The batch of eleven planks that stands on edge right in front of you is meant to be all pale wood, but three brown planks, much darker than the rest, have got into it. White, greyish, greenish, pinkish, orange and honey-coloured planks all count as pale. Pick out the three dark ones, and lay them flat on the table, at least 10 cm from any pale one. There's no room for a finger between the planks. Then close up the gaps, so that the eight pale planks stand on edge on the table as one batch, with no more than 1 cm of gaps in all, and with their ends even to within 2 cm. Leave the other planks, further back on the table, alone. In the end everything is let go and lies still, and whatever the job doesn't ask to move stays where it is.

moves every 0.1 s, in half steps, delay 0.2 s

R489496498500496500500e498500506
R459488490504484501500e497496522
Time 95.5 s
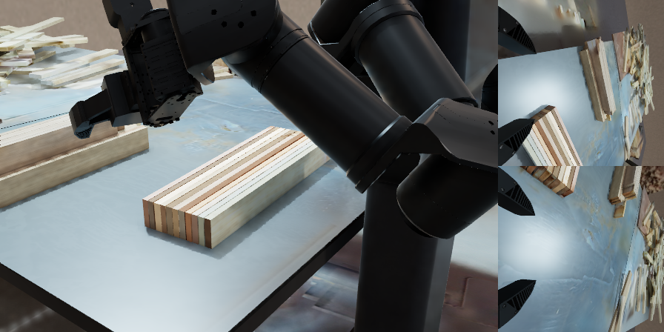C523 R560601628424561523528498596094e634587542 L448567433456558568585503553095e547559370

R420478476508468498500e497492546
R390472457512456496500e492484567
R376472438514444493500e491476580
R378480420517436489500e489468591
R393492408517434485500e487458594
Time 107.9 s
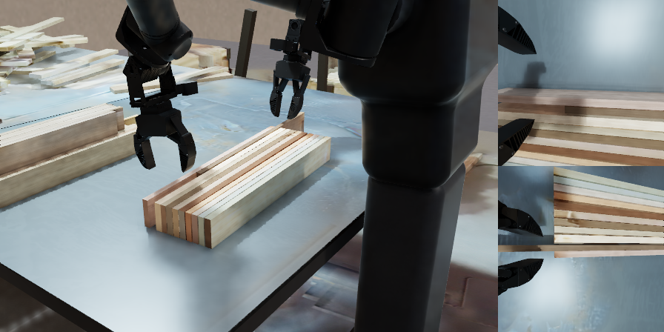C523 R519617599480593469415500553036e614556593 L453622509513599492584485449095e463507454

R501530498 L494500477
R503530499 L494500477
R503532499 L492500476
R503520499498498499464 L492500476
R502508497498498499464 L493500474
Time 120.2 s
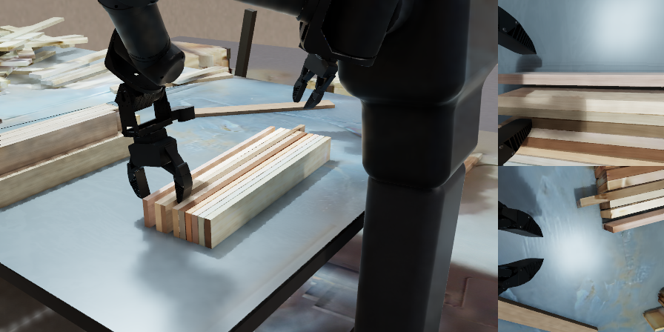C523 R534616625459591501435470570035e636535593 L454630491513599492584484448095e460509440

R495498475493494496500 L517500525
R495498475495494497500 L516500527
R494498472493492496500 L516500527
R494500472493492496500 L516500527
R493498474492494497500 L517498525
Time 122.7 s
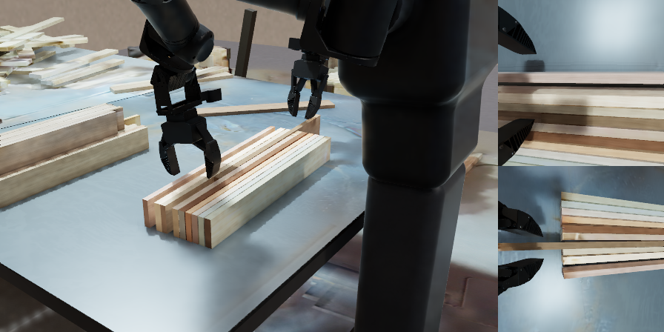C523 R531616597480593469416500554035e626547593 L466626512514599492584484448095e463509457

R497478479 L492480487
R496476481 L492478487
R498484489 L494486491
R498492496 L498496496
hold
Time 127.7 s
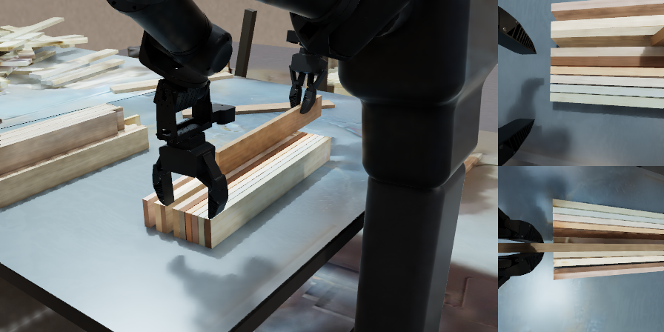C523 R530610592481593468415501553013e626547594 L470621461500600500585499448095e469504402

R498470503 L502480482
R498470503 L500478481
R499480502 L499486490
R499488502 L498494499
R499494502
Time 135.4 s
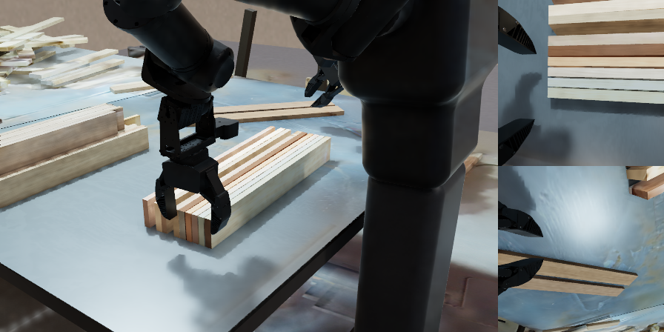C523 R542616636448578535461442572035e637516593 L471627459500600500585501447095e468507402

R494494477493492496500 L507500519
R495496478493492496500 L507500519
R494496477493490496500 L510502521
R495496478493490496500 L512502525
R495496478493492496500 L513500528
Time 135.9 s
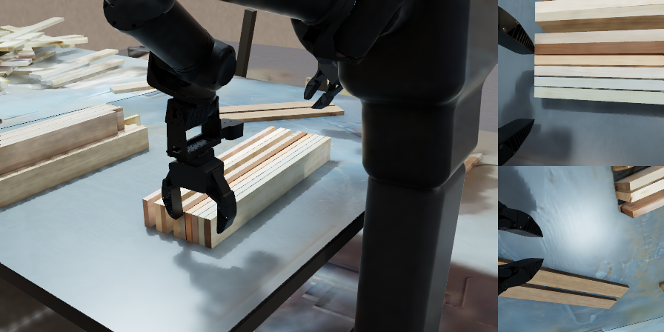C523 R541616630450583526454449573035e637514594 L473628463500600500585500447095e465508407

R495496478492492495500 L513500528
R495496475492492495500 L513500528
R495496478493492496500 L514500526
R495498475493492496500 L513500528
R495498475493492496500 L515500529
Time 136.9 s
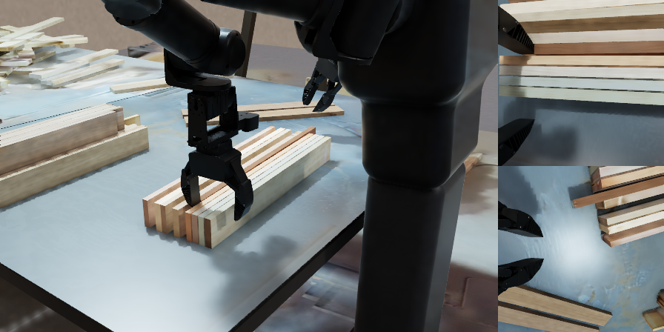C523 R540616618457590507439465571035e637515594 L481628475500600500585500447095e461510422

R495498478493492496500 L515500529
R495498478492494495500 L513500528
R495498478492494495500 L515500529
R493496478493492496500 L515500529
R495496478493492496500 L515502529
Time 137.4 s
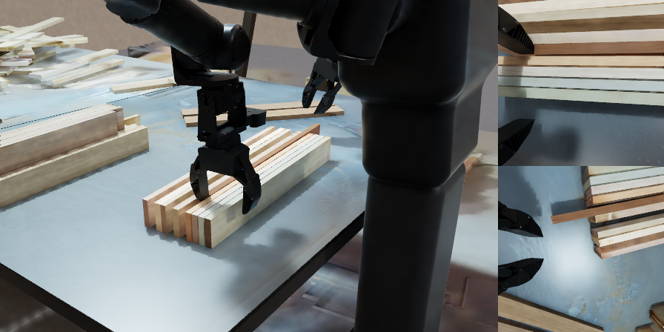C523 R540616612461592497432474569035e637519594 L484628481500600500585500447095e460511430

R494498477492492497500 L515502529
R494498477492492497500 L516500527
R493496478492494497500 L515500529
R493494481493494496500 L515500529
R493496481493492496500 L516500530
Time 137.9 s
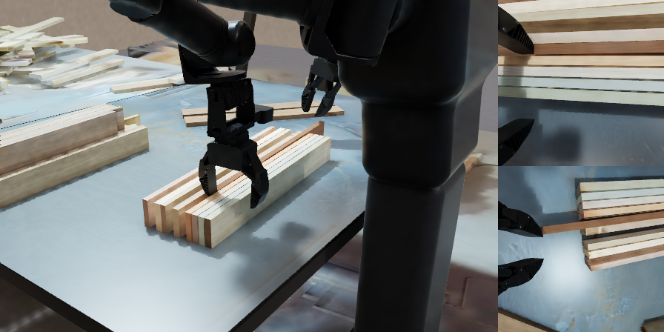C523 R539616606466593488426482565035e638528593 L488628486500600500585500447095e460512438

R494496480493492496500 L516500530
R495496478493494496500 L516500530
R495498478492494497500 L516500530
R495498478492492497500 L516500530
R496498481493492496500 L515500529
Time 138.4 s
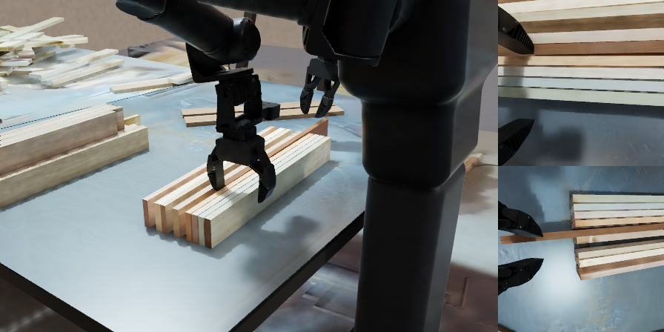C523 R539616600472594480422490561035e637536592 L492628492500600500585500447095e460513445

R494498487495496497500 L510500521
R496498488495496497500 L502492508
R497498486495496497500 L498486499
R496498488497496498500 L497486498
R498498489497496498500 L497488498
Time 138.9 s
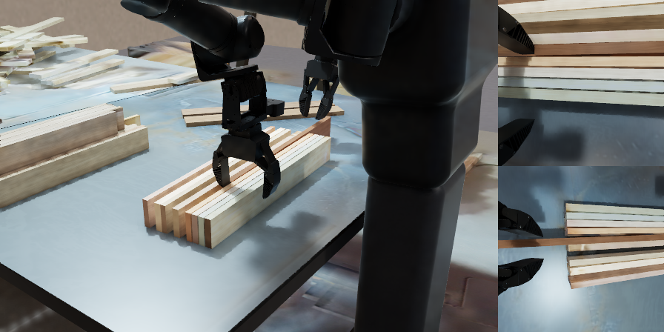C523 R538616595477593472418497557035e635541592 L494627496500600500585500447095e461512449

R497498486497496498500 L497486498
R497498486497496498500 L497486498
R497498491497496498500 L498490499
R498490489 L496486495
R498484484 L495480492
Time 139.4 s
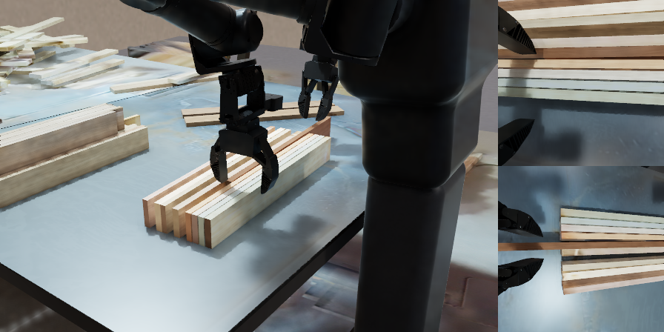C523 R538616592480593469416500554035e633543592 L493625495500600500585500447095e461510446

R498478482 L493478493
R496478481 L494478494
R498486489 L497486498
R499492497 L499494502
R499496502
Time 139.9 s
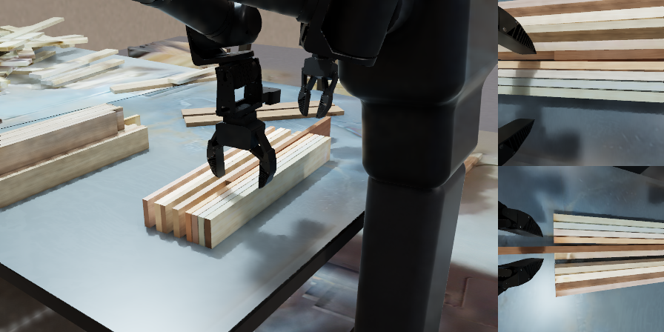C523 R538612588480593468416501554035e633543592 L492620492500600500585500447095e461508443

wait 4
R500510500 L505502503502486501500
R499524502 L509502504502474501500
R497530501 L511504505502470501500
R497530501500498500500 L509504504502470501500
R496530502 L511506502501470498500
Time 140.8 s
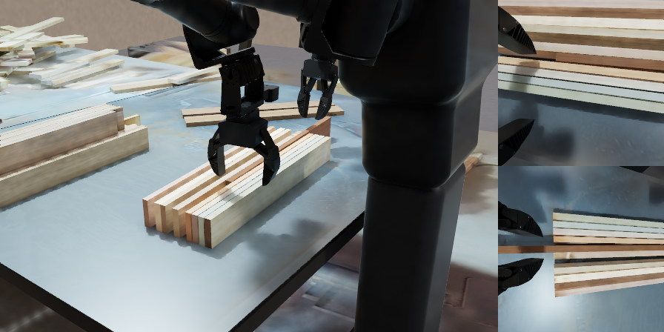C523 R537614588480593469416500554035e633544592 L493620493499600501591502458095e461508442

R498530503 L508504503503470499500
R499530502 L509504501502470501500
R500530500 L510506499500470500500
R500530500 L510506499500470500500
R502532501 L510504499502470501500
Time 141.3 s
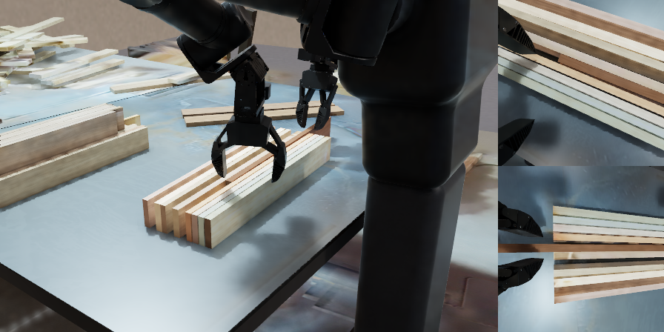C523 R537621588481593469415500553035e632548591 L496620494498600503599502484095e460509441

R502520501498500499465 L513504499503470499500
R503508499498500499465 L514506497501470498500
R500500500500500500474 L511506498500470500500
R500500500500500500487 L513504499502470501500
R499500502500500500487 L513504499503470499500
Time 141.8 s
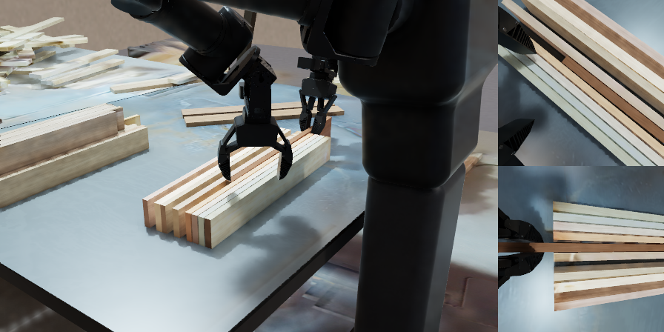C523 R537626588481593468415501553014e631550590 L498620495497600504599503512095e460511439

R499500502499500502487 L514506497501470498500
R500490500 L513506499501470498500
R500478500 L514504497501470498500
R499470502 L513504499500470500500
R499470502 L514504500502470501500
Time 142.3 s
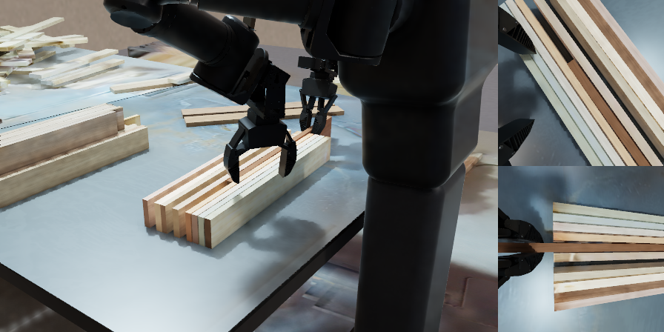C523 R537625588481593468415501553014e631550590 L501621496495600506592502539095e459516435

R497470501 L516504501503470499500
R497468501 L516504498501470498500
R497468501 L514502500501470498500
R498470503 L516502501503472499500
R499480502 L510502499500484500500
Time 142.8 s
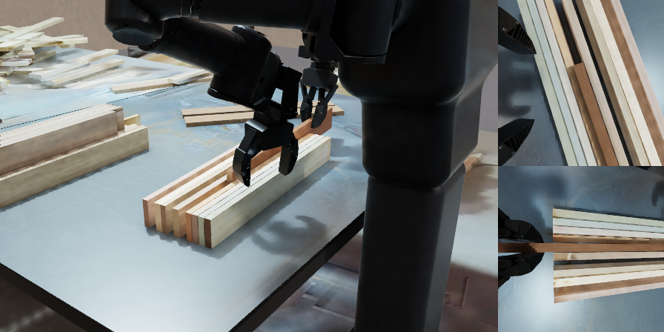C523 R537618588481593468415501553014e632546591 L503621496493600506577502564095e459521434

R499482502 L510502499500486500500
R497480501 L508502503503480499500
R497480501 L514504500501482498500e500506514
R497480501 L510502499500484500500e500502519
R499480502 L508502498500484500500
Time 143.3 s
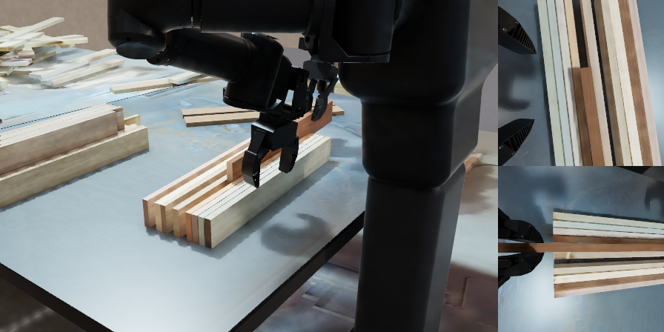C523 R537614588481593468415501553014e633544592 L506621497492600506564500577095e459525434

R499480502 L509504497500484500500
R499484502 L510504499500488500500
R499480502 L515494503
R499472502 L519484503
R497468501 L523480505e500482529
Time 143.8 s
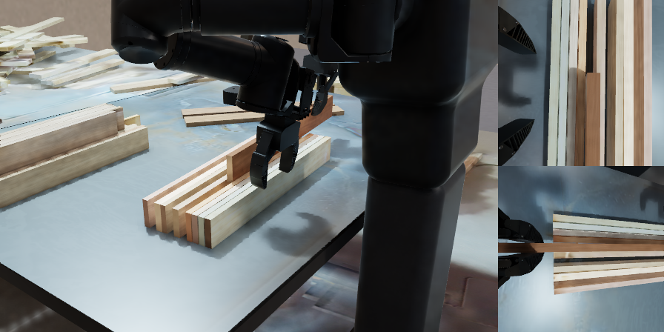C523 R537610588481593468415501553014e633542593 L507621497491599506553500585095e459527438

R497468501 L521482504e501478532
R497480501 L509488504
R498492503
hold
hold
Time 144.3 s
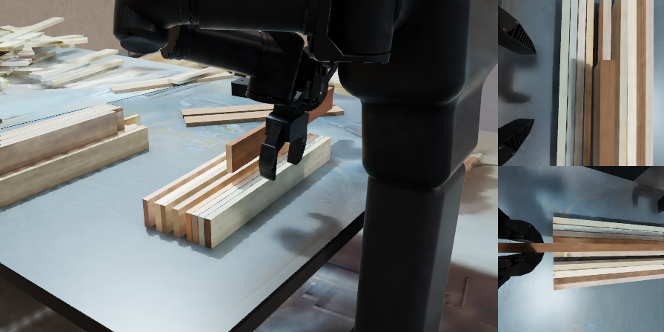C523 R537605588480593468415501553014e634539593 L511618498491599506553500585095e459525442

R502500516506506506490
R504500531510512511490
R510504547513518516490
R511506557516522520490
R519510562518524516490
R522514565519526515490
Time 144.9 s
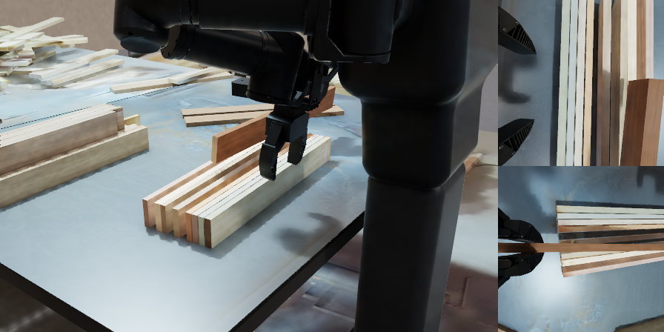C523 R536604595466591477422487562014e637525593 L511618498491599506553500585095e459525443

R518512560520526518490
R513506556521526519490
R514506555522526517490
R513506556523526515490
R512506555523526515490
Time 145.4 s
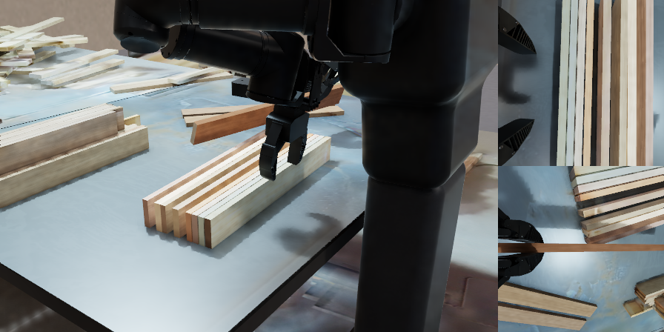C523 R539607612448586505444462573014e637503591 L511618498491599506553500585095e459525443

R512506555525526514490
R510506554523524513490
R507506555523524513490
R508514560526526512490
R509522563525524509490
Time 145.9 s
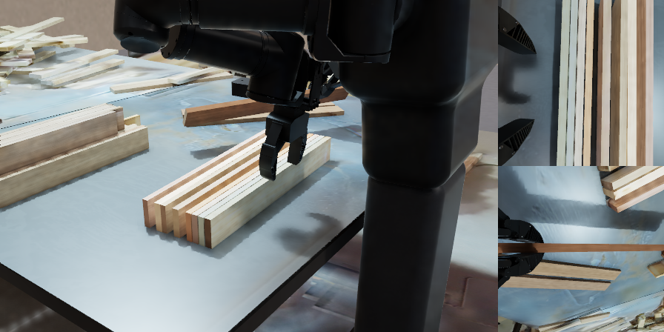C523 R542608628443574537468439572014e639505591 L511618498491599506553500585095e459525443

R506518538514514504490
R503528533509508504490
R503538540509508504490
R509548537508510503490
R505536532508508503490
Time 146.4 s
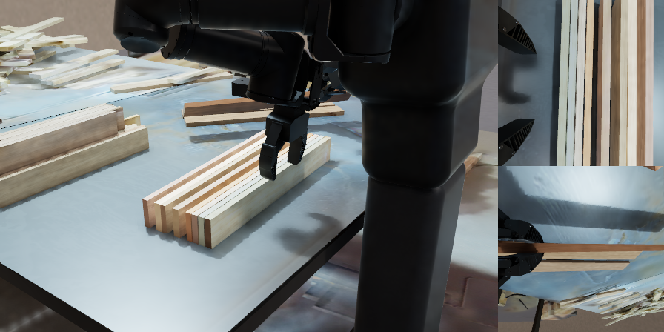C523 R544614640446563556482426565014e639519593 L511618498491599506553500585095e459525443

R502520518
R502516511
R502520508
R501524506
R499520504
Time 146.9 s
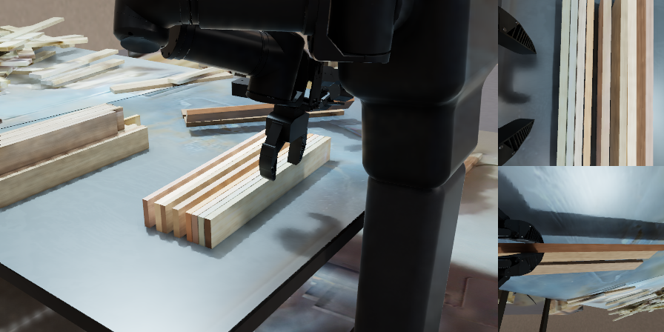C523 R545621646448560561485424563014e639529592 L511618498491599506553500585095e459525443

R499514504
R499510504
R499508504
R498508503
R499508502
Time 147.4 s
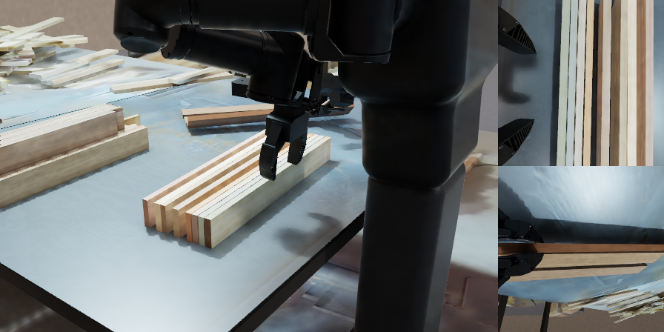C523 R546626646448560561485424563014e639533592 L511618498491599506553500585095e459525443

R499508502
R501506503
R502504501
hold
hold
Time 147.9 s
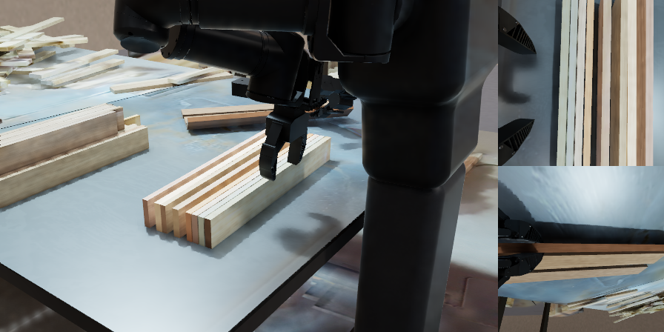C523 R545627647448560561486424563014e638535592 L511618498491599506553500585095e459525443

hold
R502502497500500500523 L505508508
R503502492500500500523 L506514516
R503500488500500500520 L509516520
R504500483500500500508 L510516521
R505500482 L511518519e508502536
R506500480 L511518519e508500536
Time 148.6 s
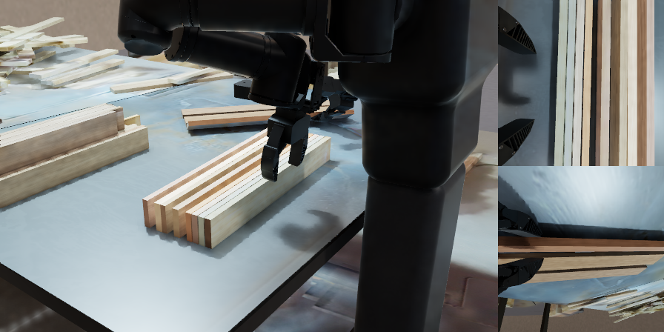C523 R546628645448560561486424563034e639535592 L512620501491599506553500585095e460526447

R505498482 L507516519
R505500482 L507518519
R505500482 L508520517
R505500482 L508522517
R506500480 L505526510
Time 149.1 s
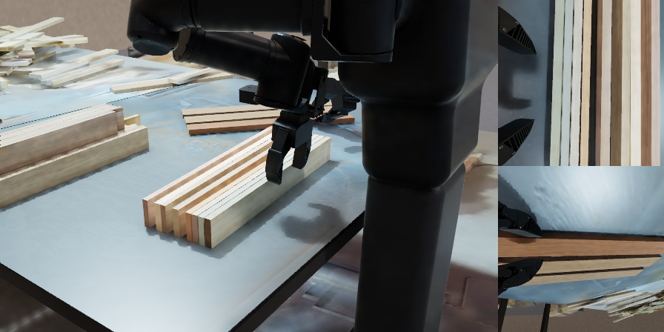C523 R547628641448560561486423563035e639533592 L515624506491599506553500585095e462528455

R506500480 L501528506
R506498480 L498530499
R505496482 L498530499
R504490483 L498532499
R504488486 L498532499
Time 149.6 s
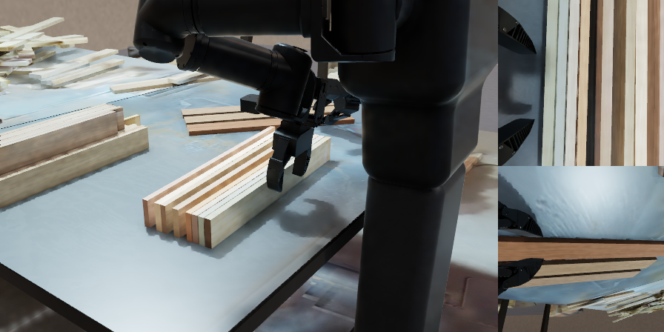C523 R548627636448560561486423563035e639531592 L515630509491599506553500585095e463532458

R503484492 L499532497
R502482494 L499530497
R501480496 L499530497
R499480497 L499530497
R498480499 L490520501
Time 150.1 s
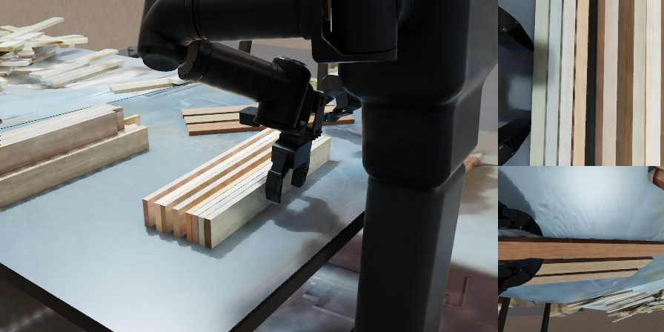C523 R549624634448560561486424563035e639527592 L515637510491599506553500585095e464535459

R498478499 L481510507
R499478497 L475504512
R498478496 L473500516
R498478496 L473500516
R497478498 L472500517
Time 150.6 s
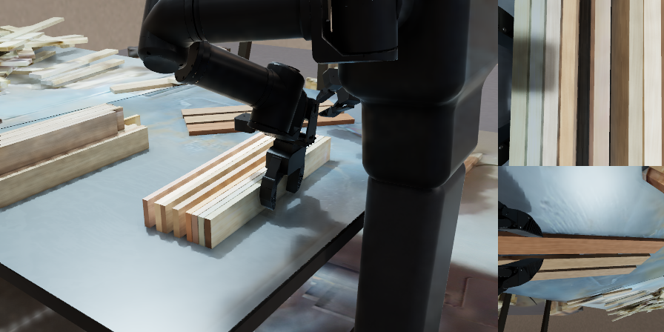C523 R549620633448560561486424563035e639522593 L512640511491599505554500584095e464536459

R497478498 L469498518
R497478498 L467498521
R498478499 L465498520
R498478496 L465498520
R498478496 L465500520
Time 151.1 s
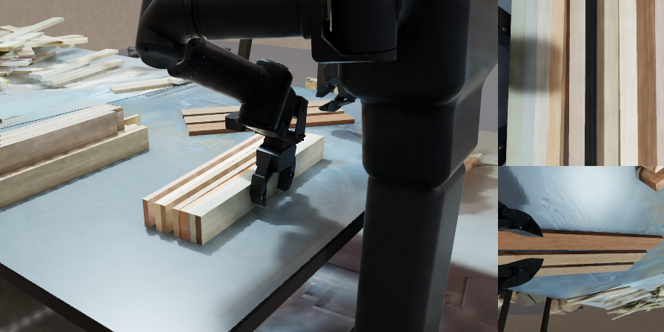C523 R549615632448560561486424563035e639517593 L507640514492600505554500584095e463534458

R498478496 L464500522
R499478497 L462498521
R499480497 L461498523
R499480497 L460498524e498504489
R499480497 L461498523e498506489
